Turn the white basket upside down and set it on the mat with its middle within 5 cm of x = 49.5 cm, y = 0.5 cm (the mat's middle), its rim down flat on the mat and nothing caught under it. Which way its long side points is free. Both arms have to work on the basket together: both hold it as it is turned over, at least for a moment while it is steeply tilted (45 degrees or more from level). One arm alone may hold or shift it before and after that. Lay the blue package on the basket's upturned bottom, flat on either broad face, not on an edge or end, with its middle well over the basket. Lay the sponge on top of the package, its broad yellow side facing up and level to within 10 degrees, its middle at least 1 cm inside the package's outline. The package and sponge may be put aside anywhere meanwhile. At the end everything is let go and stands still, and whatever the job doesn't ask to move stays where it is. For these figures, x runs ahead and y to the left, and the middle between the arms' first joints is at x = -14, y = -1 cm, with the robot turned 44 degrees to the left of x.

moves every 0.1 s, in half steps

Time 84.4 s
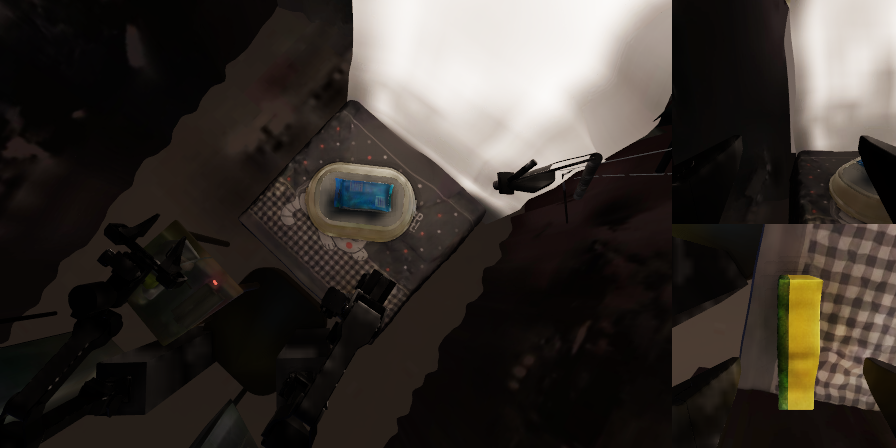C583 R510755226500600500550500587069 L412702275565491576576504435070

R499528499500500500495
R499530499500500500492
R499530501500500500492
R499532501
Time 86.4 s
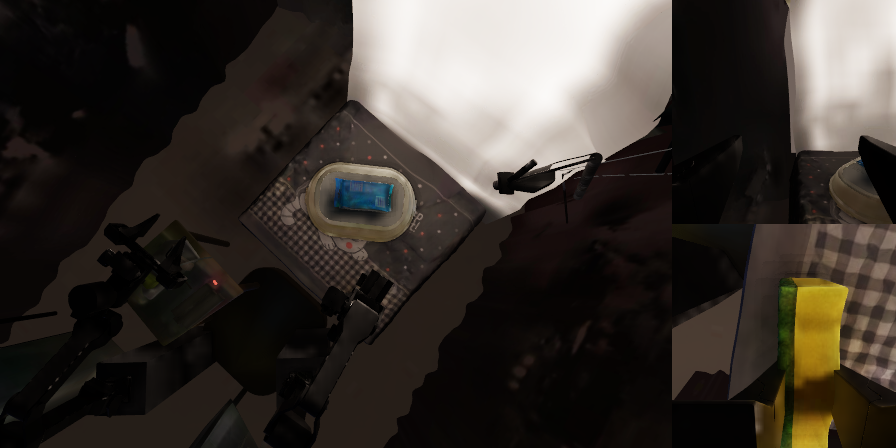C583 R510765226500600500550500587018 L412702275565491576576504435070

R500500500500500500495
R499500501501500501495
R500488500500500500506
R500476500
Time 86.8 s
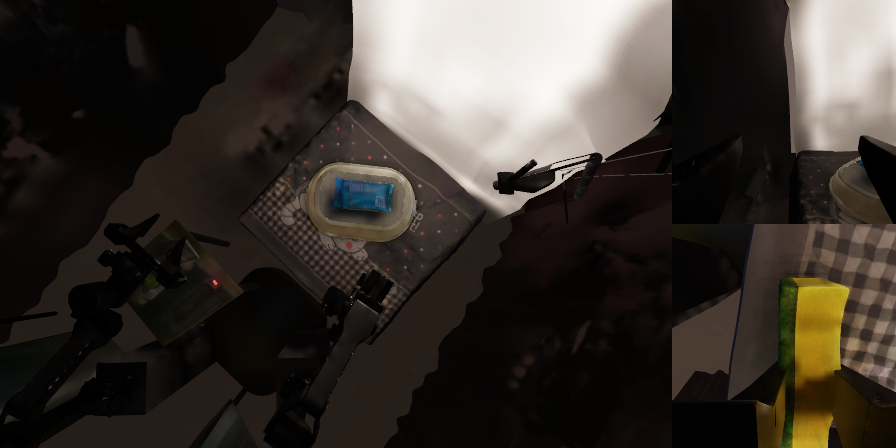C583 R510765226500600500550500587017 L412702275565491576576504435070

R501470501
R499470499
R500468500
R500470500
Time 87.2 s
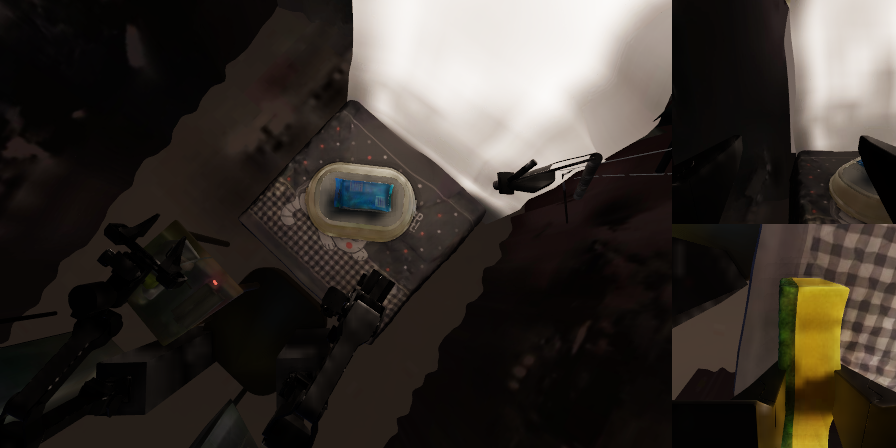C583 R510758226500600500550500587017 L412702275565491576576504435070

R500472500
R499472499
R499470499
R499470499
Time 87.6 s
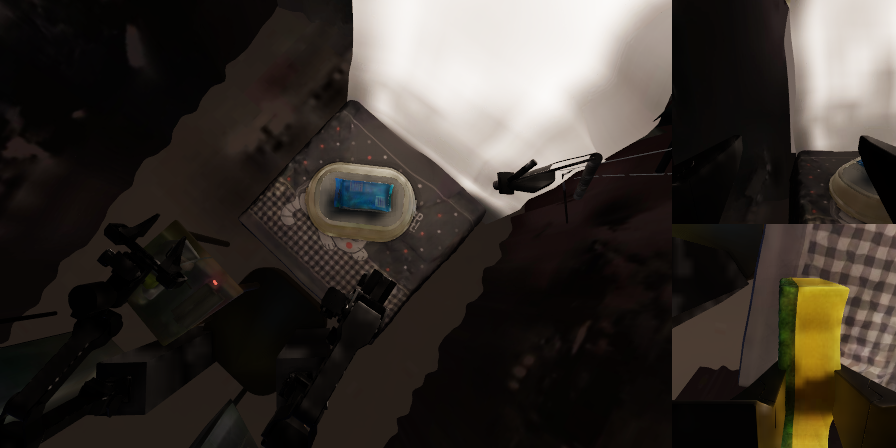C583 R510752226500600500550500587017 L412702275565491576576504435070

R500470500
R500472500
R500484500
R500496500
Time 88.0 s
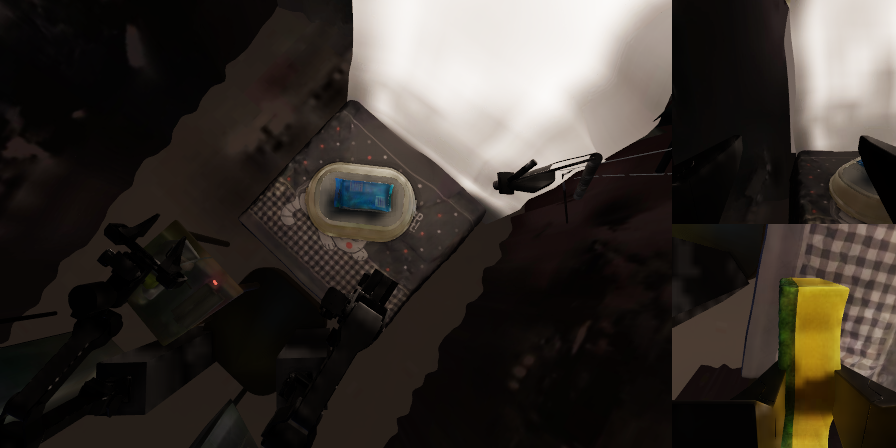C583 R510748226500600500550500587018 L412702275565491576576504435070

R499500499
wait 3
R505498512504498498500
R514496547514494496500
R527492593526486491500
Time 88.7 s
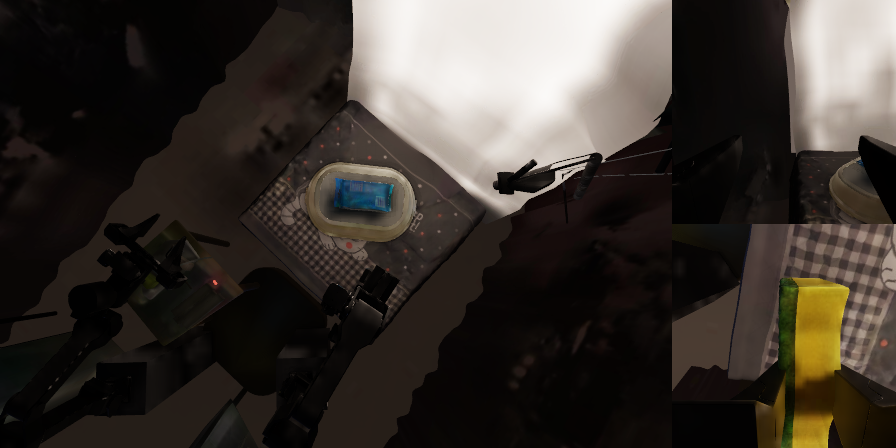C583 R512748232503600506548494588018 L412702275565491576576504435070

R532486636536480487500
R532476668544476483500
R529466687551474482500
R518458693554470481500
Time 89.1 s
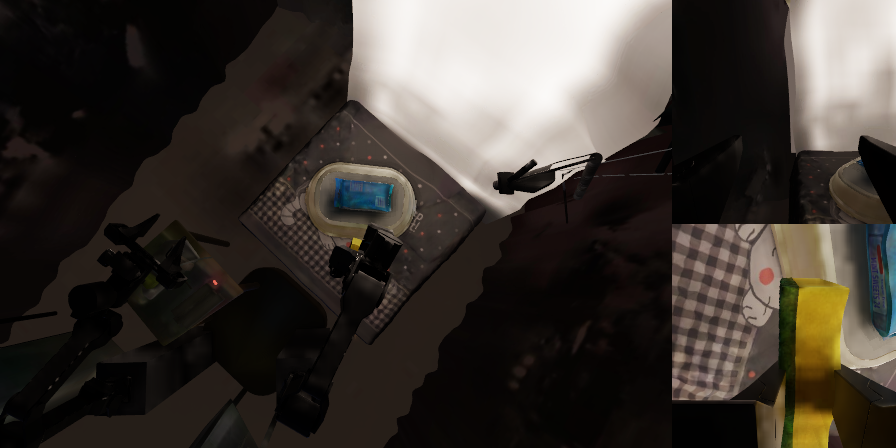C583 R518744266510592537531461587018 L412702275565491576576504435070

R504452688551468482500
R493450670547470483500
R485454642543474485500
R485464607533480490500
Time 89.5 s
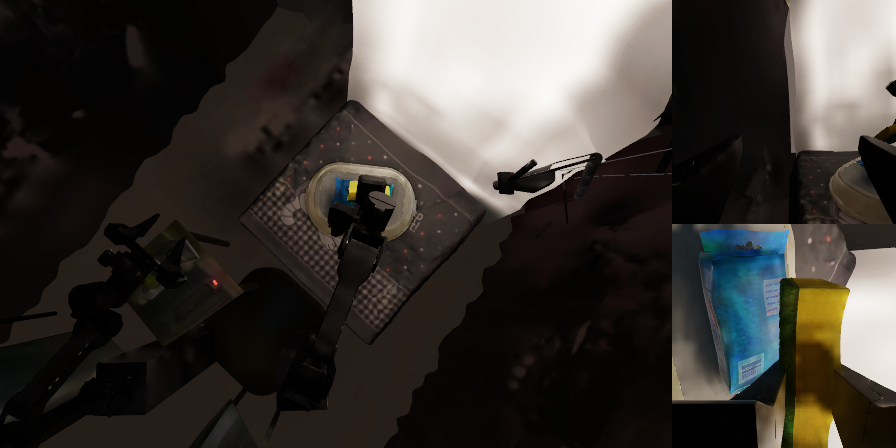C583 R517737298509575566509434574018 L412702275565491576576504435070

R488478564519488493500
R494490524508496497500
R500498506
hold
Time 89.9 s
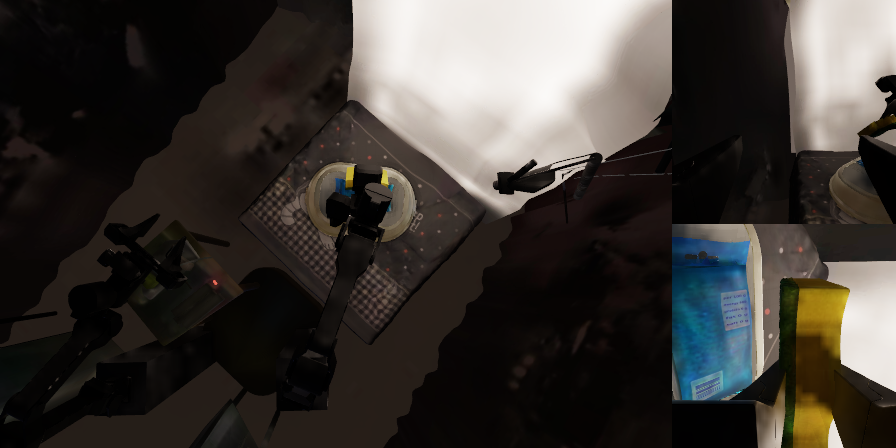C583 R516735304508570571506429570018 L412702275565491576576504435070

hold
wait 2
R500514500
R499524501
R500530500
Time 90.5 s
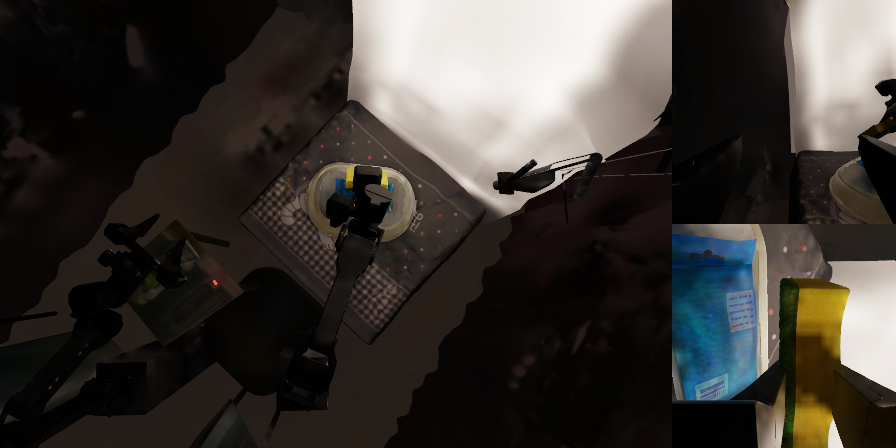C583 R516738304508570571506429570018 L412702275565491576576504435070

R501532501
R501530501
R500530500
R503530500
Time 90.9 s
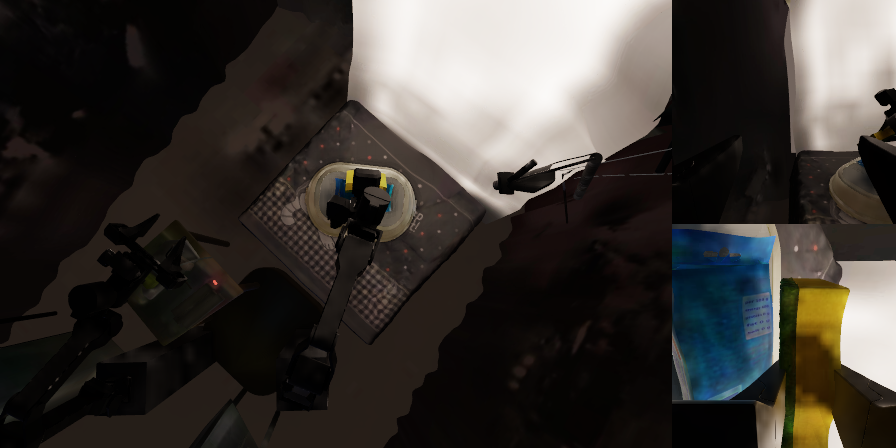C583 R516744304508570571506429570018 L412702275565491576576504435070

R500524500
R500512500500500500521
R500502500500500500521
R500500500500500500511
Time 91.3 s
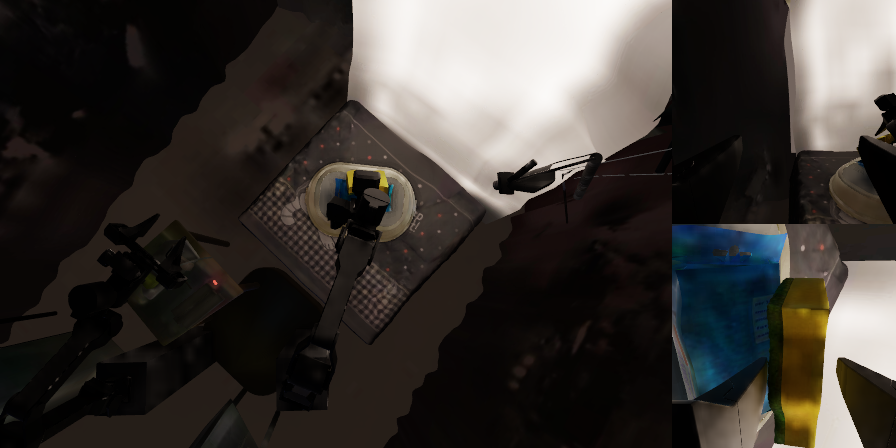C583 R516747304508570571506429570039 L412702275565491576576504435070

hold
hold
hold
hold
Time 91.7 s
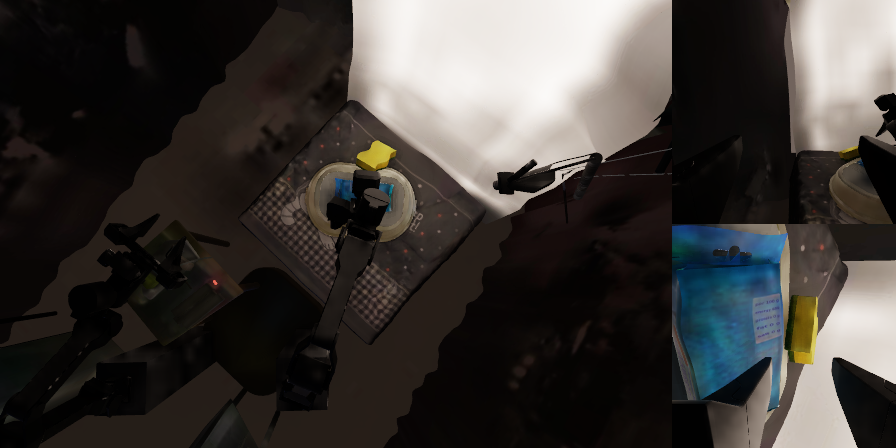C583 R516747304508570571506429570036 L412702275565491576576504435070

R500500500500500500540
R499500501500500500540
R501498501500500500536
R500500500500500500515
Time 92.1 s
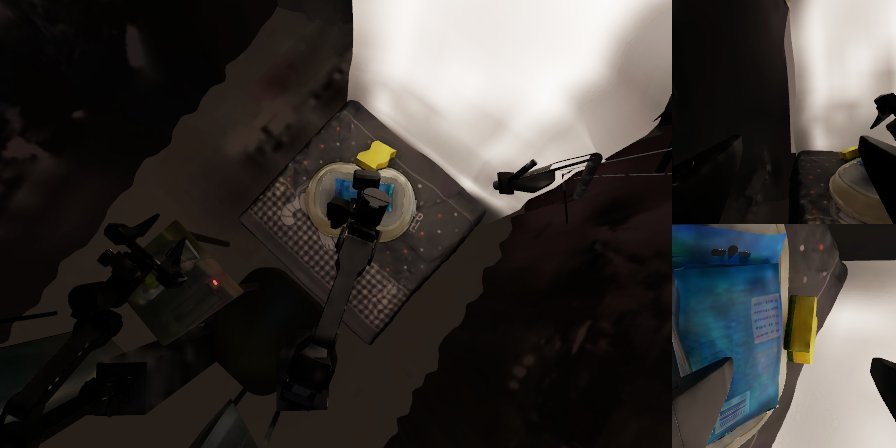C583 R516746304508570571506429570084 L412702275565491576576504435070

hold
hold
hold
hold
R499504489
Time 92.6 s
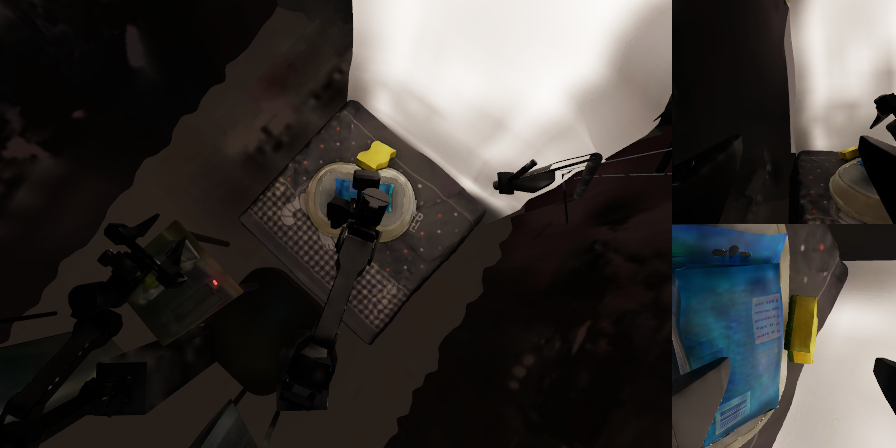C583 R516747303508570571506429570086 L412702275565491576576504435070

R497508476
R498506482
R500502482
R497500476
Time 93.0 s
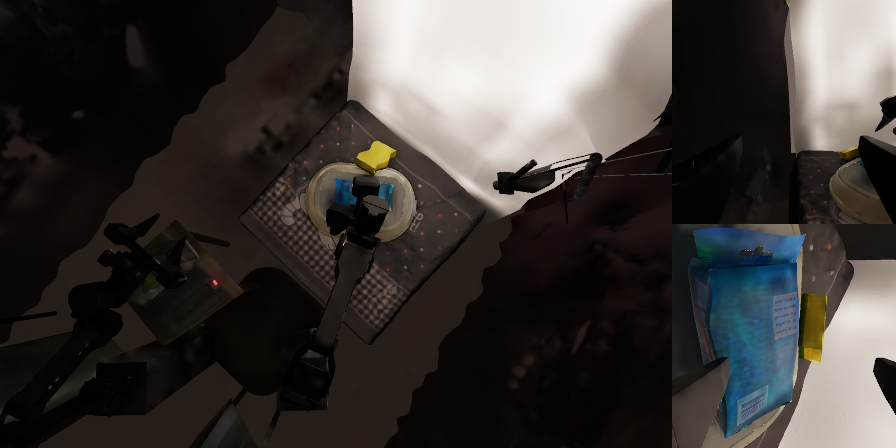C583 R516748299508570571506429570086 L412702275565491576576504435070

R497500470
R497504470
R496500475
R499490480
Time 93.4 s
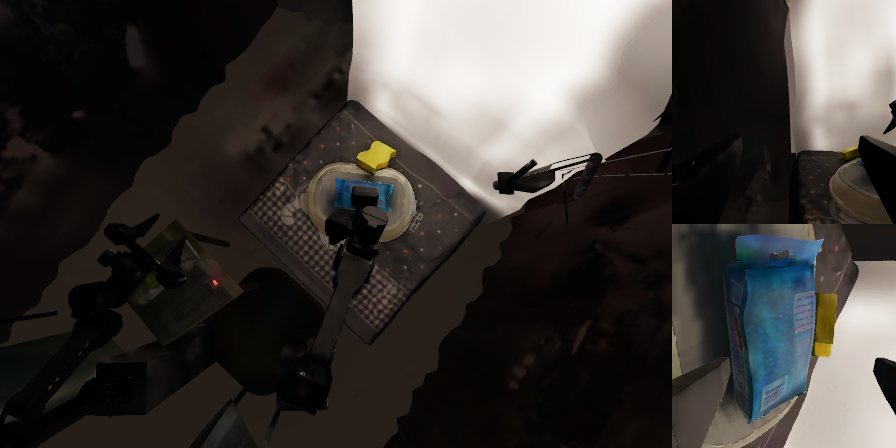C583 R515747294508570571506429570086 L412702275565491576576504435070

R498480485
R499472483
R498476485
R498474485
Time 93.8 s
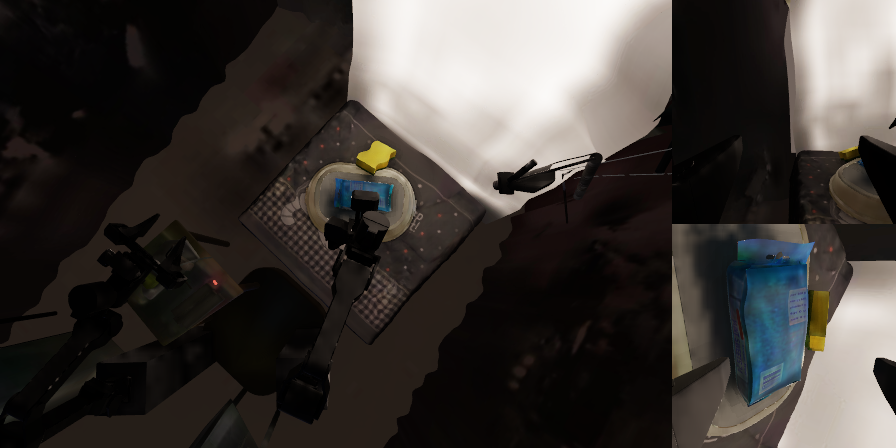C583 R515742291508570571506429570086 L412702275565491576576504435070

R498472485
R498474485
R499478489
R498478487
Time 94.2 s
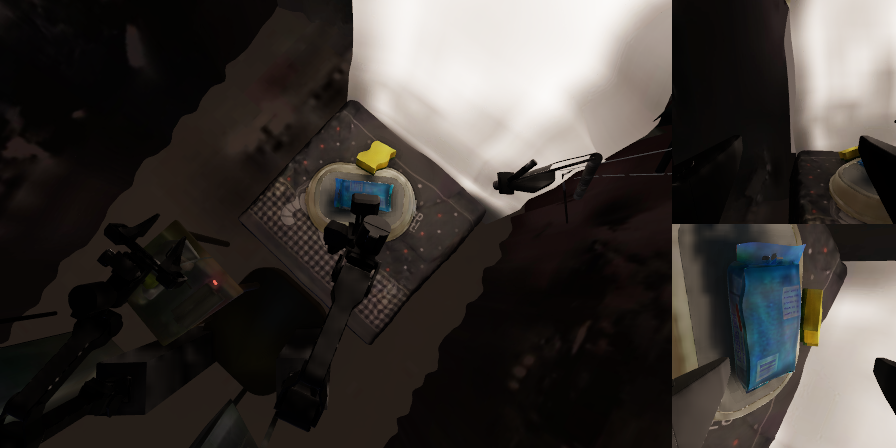C583 R515738288508570571506429570086 L412702275565491576576504435070

R498476487
R498472485
R498472485
R498474485
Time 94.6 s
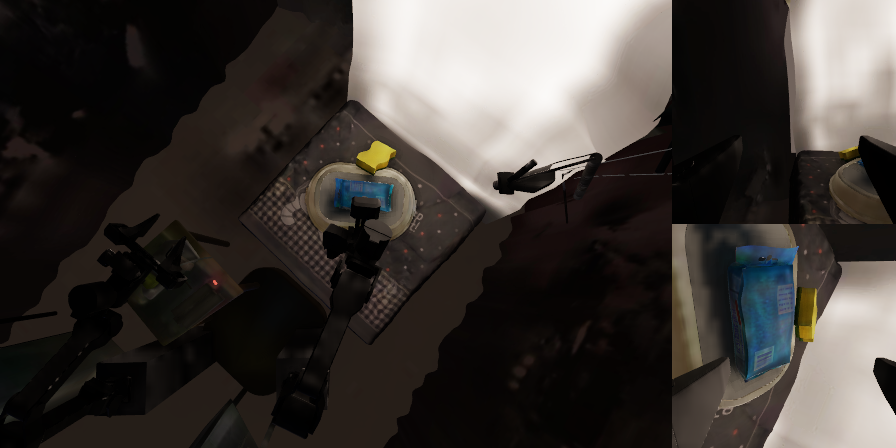C583 R514733285508570571506429570086 L412702275565491576576504435070

R498474485
R498472485
R499478489
R500488494
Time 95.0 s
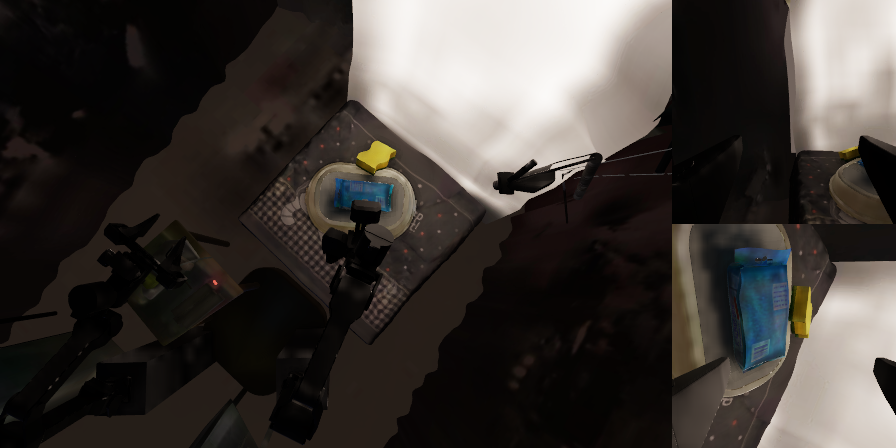C583 R514728283508570571506429570086 L412702275565491576576504435070

hold
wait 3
R501500501
R502502504499504504500
R503502508499508507500
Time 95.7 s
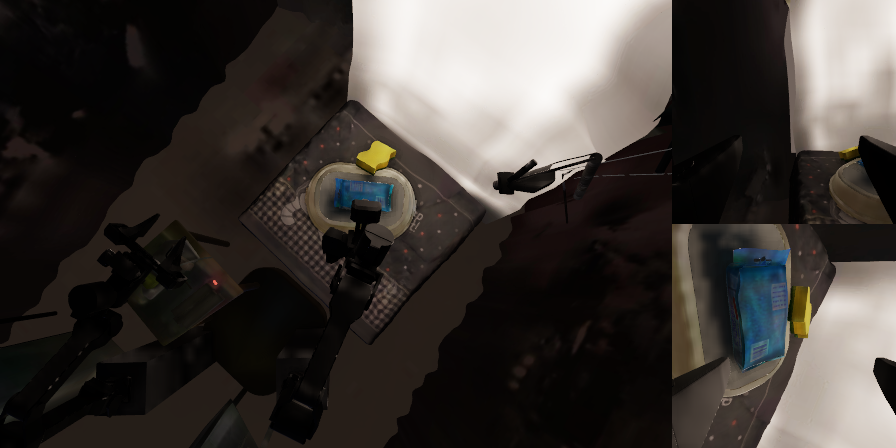C583 R514728283508570571506429570086 L412702275565491576576504435070

R508504515499514510500
R508504521499520513500
R510506525498524514500
R509508529500526518500
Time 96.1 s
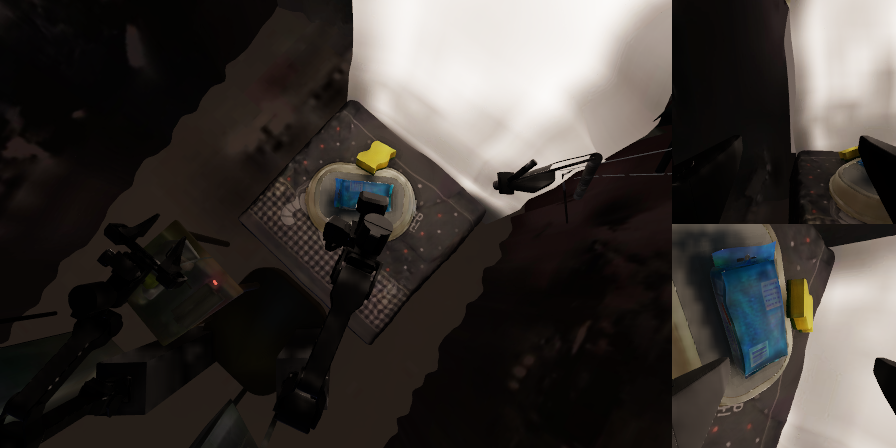C583 R515729288512572569524431568086 L412702275565491576576504435070

R509510532501530520500
R510510533503532521500
R512514538501536523500
R512514540503538524500
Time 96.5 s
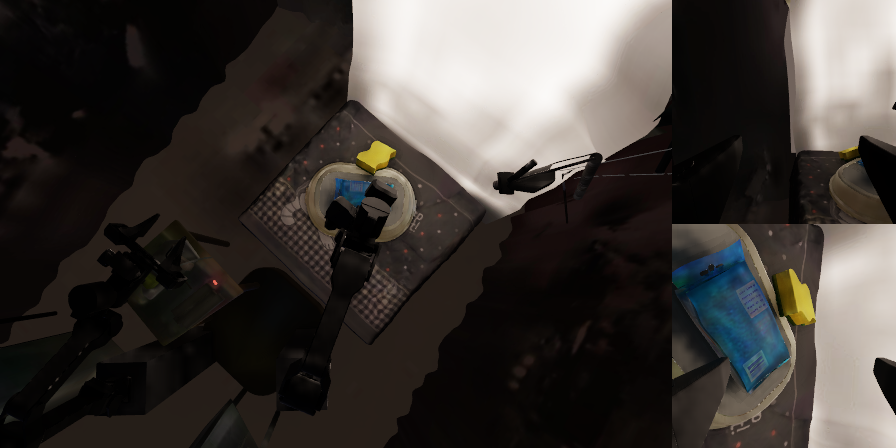C583 R517732295517573566548436559086 L412702275565491576576504435070

R511514542504540522500
R508518542506542524500
R510518543507544525500
R507520544507544525500
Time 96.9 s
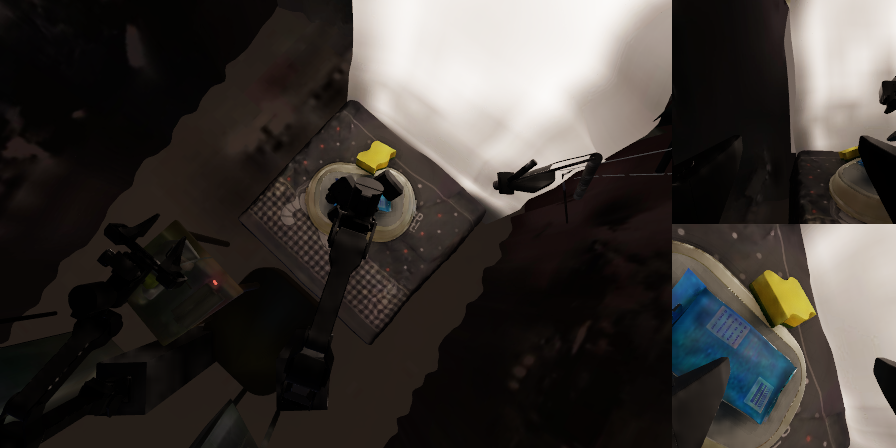C583 R518736304525575562573444539086 L412702275565491576576504435070

R505520542508544524500
R502524542511544523500
R502524540513544522500
R501526538513542522500
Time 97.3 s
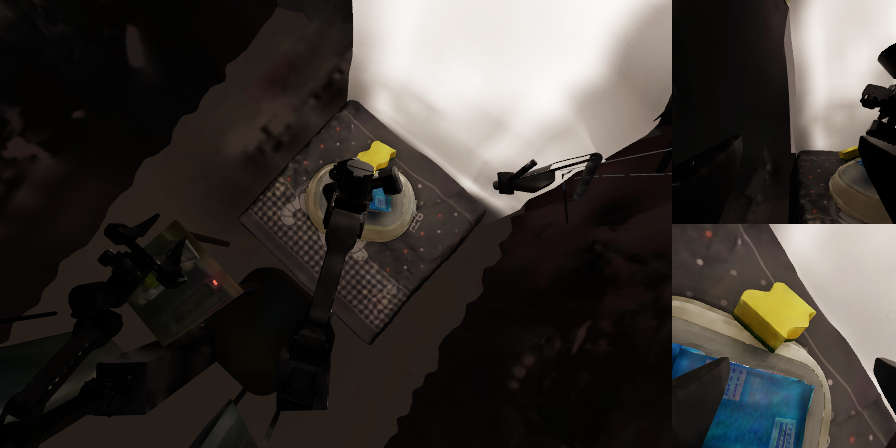C583 R519741312532575558588454510086 L412702275565491576576504435070

R499526537514542520500
R499524534512540519500
R498524533514538518500
R497522530514534515500
